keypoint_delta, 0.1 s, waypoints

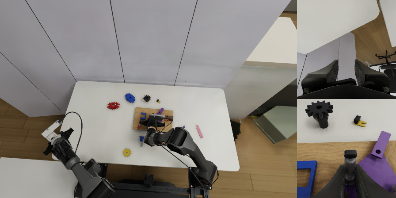R 43 1045 450, 10 51 86, 99 0 -11, 11. L -474 884 256, -53 73 43, -64 -1 -77, 32. Camera 1091, 1 87 49, 100 -1 0

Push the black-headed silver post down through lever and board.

R504495500506506496484508498 L499499500502502500502502500
